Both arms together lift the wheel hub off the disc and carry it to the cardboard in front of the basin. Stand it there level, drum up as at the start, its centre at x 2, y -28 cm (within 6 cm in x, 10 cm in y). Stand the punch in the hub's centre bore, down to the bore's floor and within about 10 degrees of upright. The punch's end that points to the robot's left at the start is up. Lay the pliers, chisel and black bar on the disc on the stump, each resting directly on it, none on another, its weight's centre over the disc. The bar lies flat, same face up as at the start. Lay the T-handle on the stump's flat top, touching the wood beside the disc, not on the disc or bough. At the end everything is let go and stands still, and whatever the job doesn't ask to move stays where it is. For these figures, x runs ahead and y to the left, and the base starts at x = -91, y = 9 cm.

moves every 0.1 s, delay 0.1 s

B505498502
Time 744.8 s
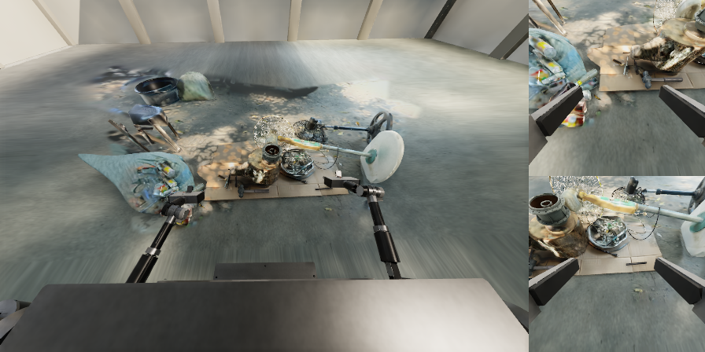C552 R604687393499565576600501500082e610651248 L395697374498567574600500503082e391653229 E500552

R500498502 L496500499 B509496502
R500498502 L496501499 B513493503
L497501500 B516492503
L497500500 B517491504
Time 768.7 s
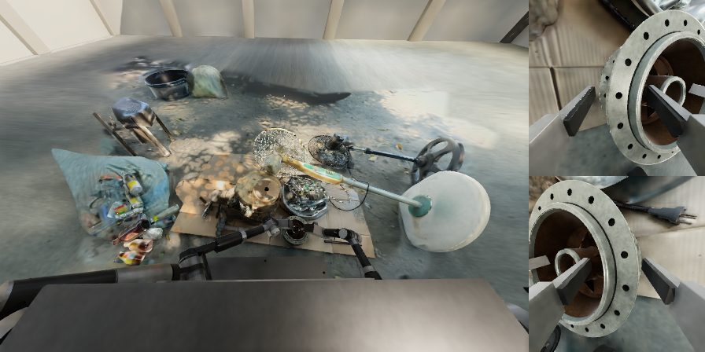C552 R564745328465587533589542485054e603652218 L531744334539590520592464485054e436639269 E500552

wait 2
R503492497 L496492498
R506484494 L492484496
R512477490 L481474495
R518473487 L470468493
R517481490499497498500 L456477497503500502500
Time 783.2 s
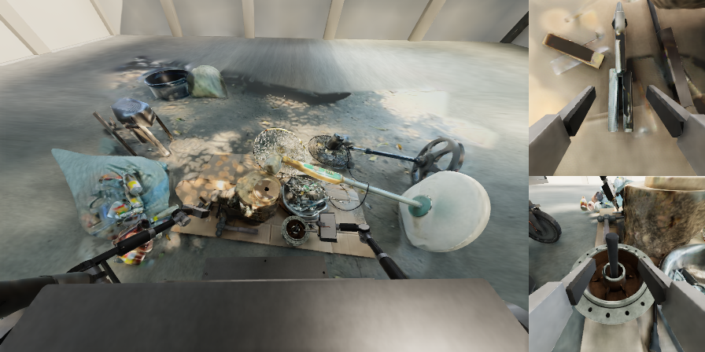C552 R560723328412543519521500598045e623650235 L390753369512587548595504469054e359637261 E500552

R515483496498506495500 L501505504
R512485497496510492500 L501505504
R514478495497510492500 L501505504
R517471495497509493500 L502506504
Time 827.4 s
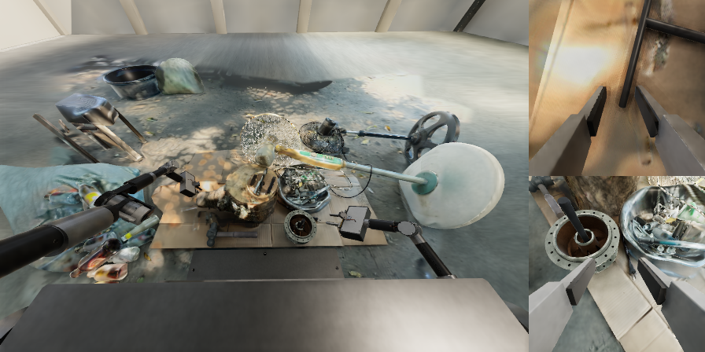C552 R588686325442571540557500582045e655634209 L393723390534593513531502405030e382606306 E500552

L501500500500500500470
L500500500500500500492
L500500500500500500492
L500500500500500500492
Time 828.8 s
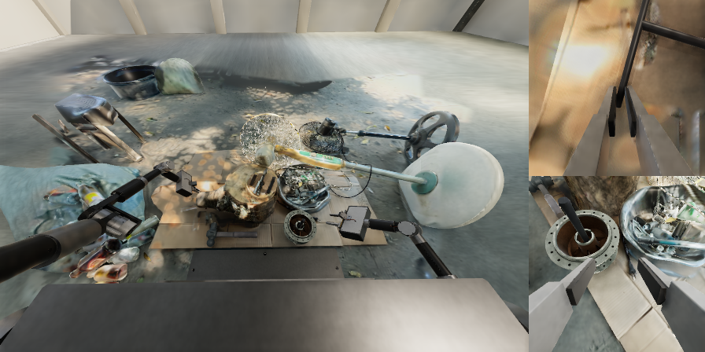C552 R588686325442571540557500582045e655634209 L387718386534593513532501405009e367612295 E500552

L461491486501497500492
L461487487501497500492
L469475492
L477466498500498500492
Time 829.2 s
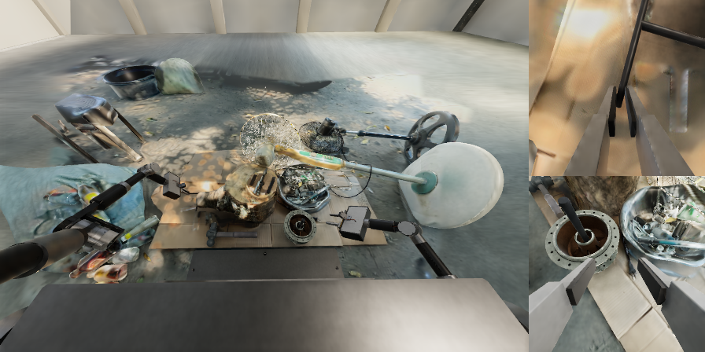C552 R588686326442571540557500582045e655634209 L372712380534593514535501406009e356611287 E500552

L489454506
L497445511
L510442512e491491500
L519444511501499500492e496494501
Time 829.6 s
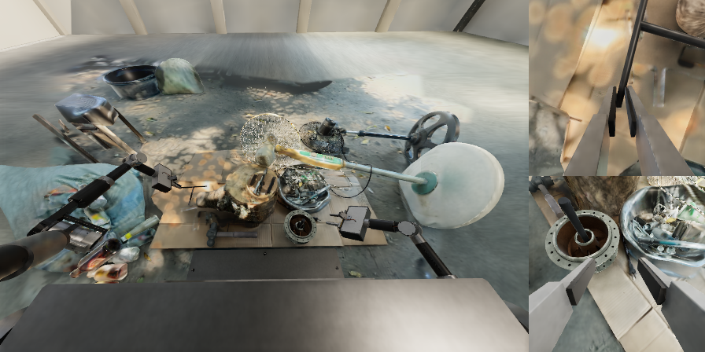C552 R588686325442571540557500582045e655634209 L370694383534593514537501407009e350607285 E500552

L534451509501495499492
L544458506501493500492
L549465503501494500492
L553469501501495499492
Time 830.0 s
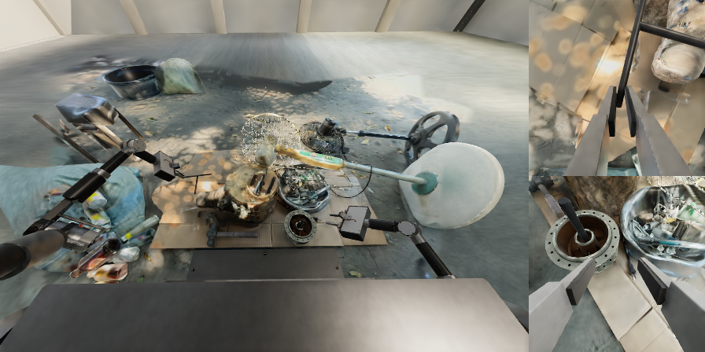C552 R588686325442571540557500582045e655634209 L385673386533593518544502410008e349607285 E500552

L557475500501495499492
L558479500501495500492
L561486499501496500492
L563490498e531515512
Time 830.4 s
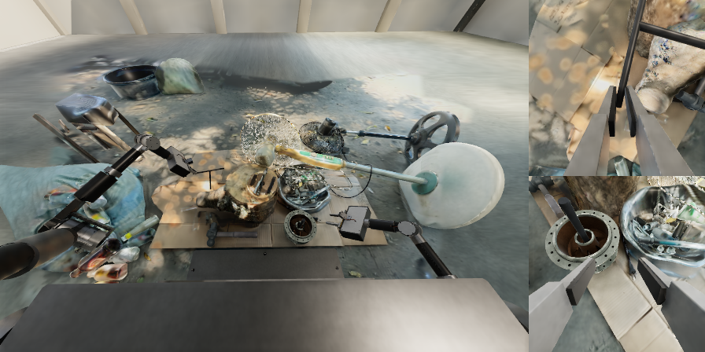C552 R588686325442571540557500582045e655634209 L408664386531593521552502415008e355609288 E500552

L563496497501499499492e534516512
L563500497
L556503496500499499492
L550504496500498499492
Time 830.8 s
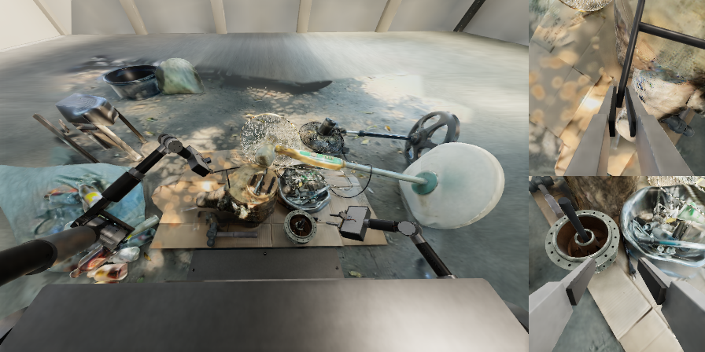C552 R588686325442571540557500582045e655634209 L433663385531592522554502416008e367615293 E500552

L535510498
L524516498
L511517499
L504515499
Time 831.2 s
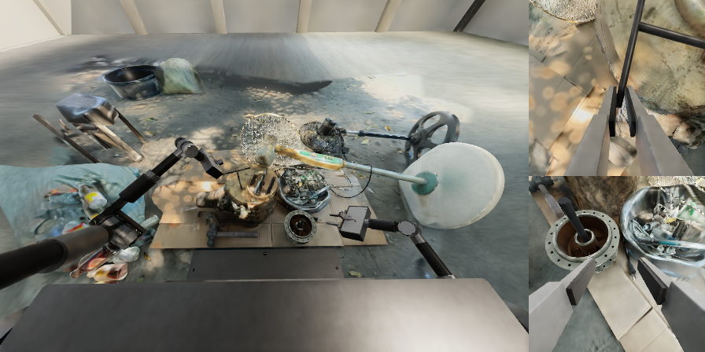C552 R588686325442571540557500582045e655634209 L446667385531592524555503417008e375618295 E500552

L501508500
L501503500
hold
hold
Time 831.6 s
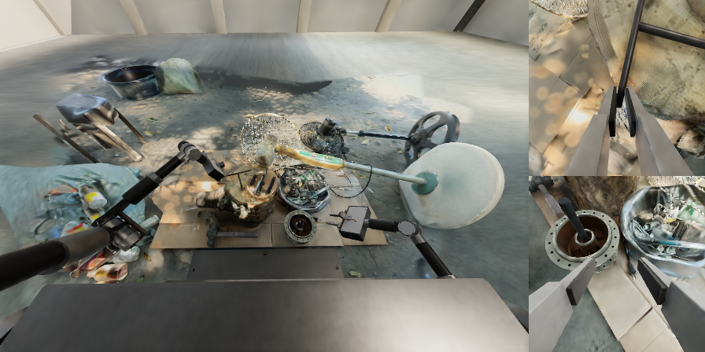C552 R588686325442571540557500582045e655634209 L446670385531592523556502417008e376619294 E500552

hold
L500503500
L500506500
L500507500
L500507499
L500507500
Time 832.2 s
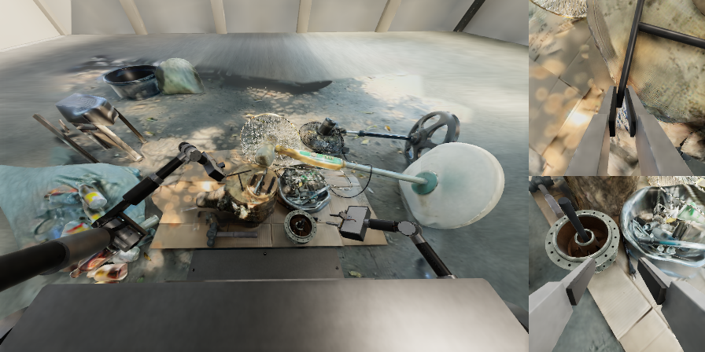C552 R588686325442571540557500582045e655634209 L447672385531592524556502417008e376619293 E500552

L500508500
L500506499
L500502499
hold
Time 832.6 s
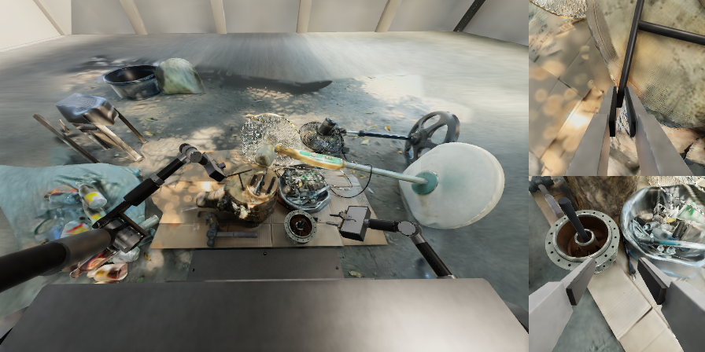C552 R588686325442571540557500582045e655634209 L447673386532592525556503417008e377620293 E500552

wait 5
L500502500499500501526
L500502500499500501526
L500501500500500500511
hold
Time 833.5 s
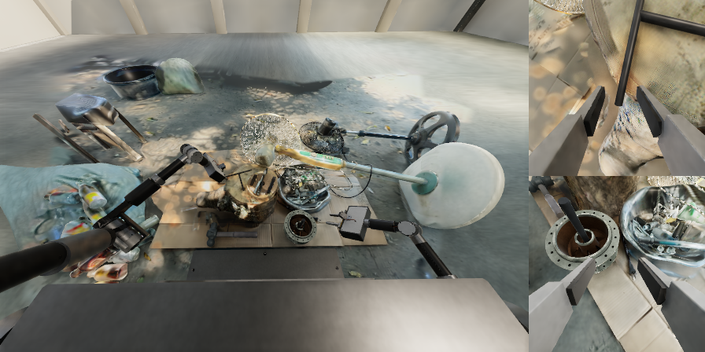C552 R588686325442571540557500582045e655634209 L446674385530592524556503417033e377620293 E500552

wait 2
L498493498
L496485497
L491472494
L486461491
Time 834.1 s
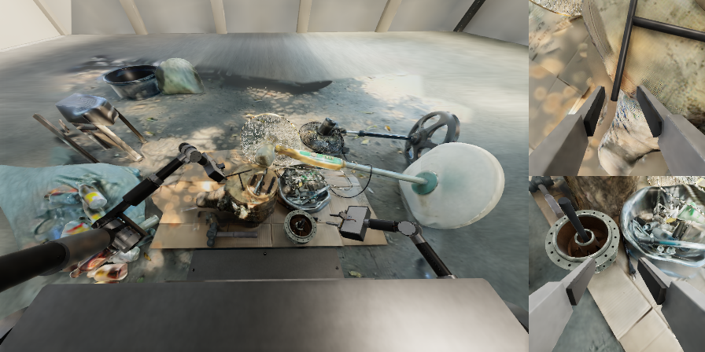C552 R588686325442571540557500582045e655634209 L446668383531592523555502417033e374619293 E500552

L478460487
L472462482
L473470483
L476477485
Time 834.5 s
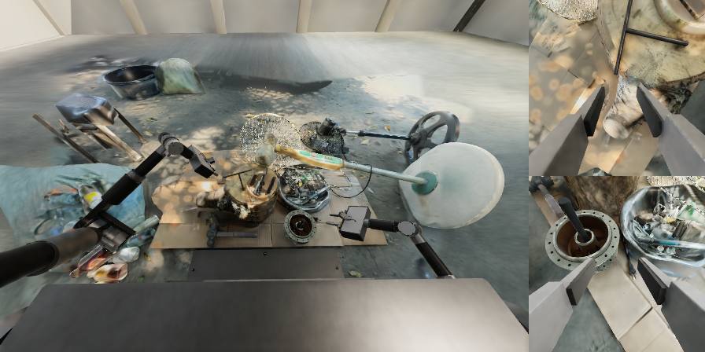C552 R588686325442571540557500582045e655634209 L437654377531592523555503417033e366616291 E500552

L483486489
L489491494
L495496497
L498499499
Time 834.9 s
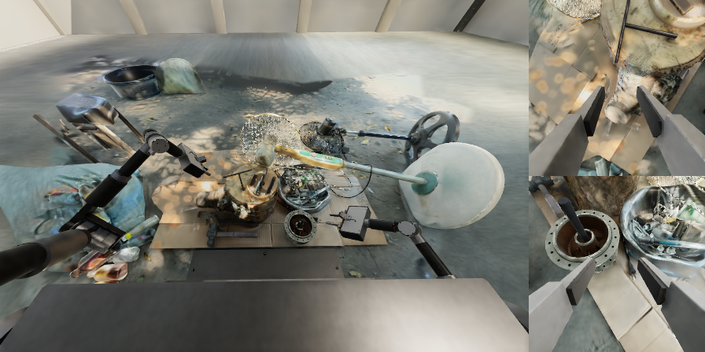C552 R588686325442571540557500582045e655634209 L431648373531592523555503417033e361614289 E500552

hold
hold
hold
hold
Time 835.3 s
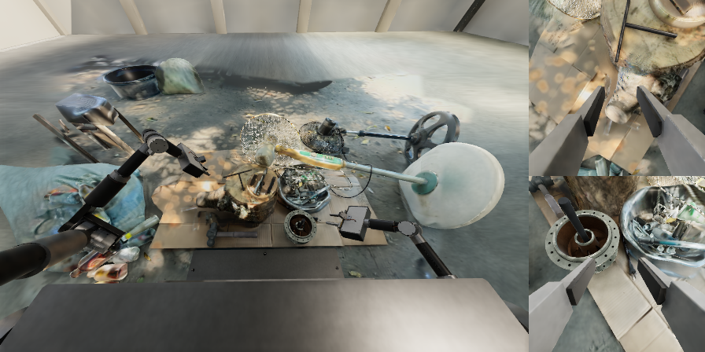C552 R588686325442571540557500582045e655634209 L431648373531592524555503417033e360614289 E500552

hold
hold
hold
hold
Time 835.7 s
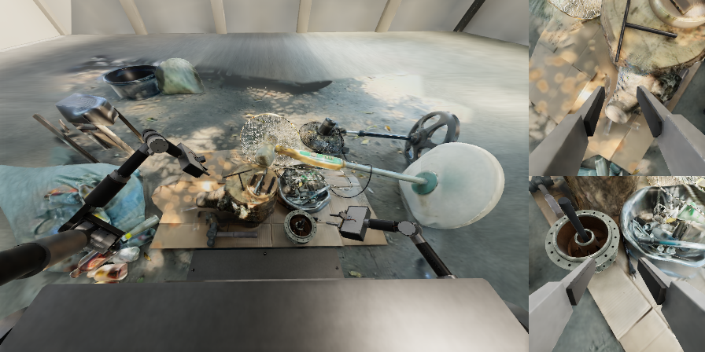C552 R588686325442571540557500582045e655634209 L431648373531592524555503417033e360614289 E500552

hold
hold
hold
hold
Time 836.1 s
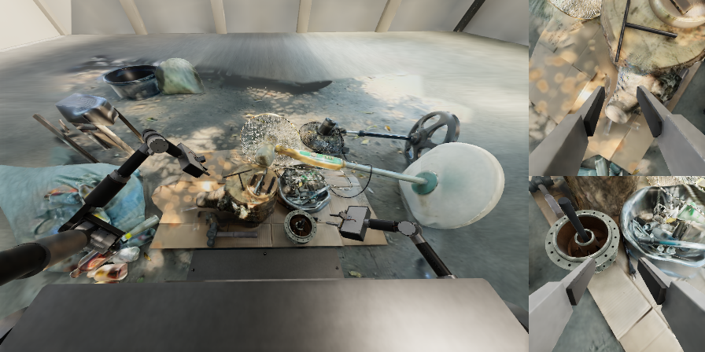C552 R588686325442571540557500582045e655634209 L431648373531592524555503417033e360614289 E500552

done
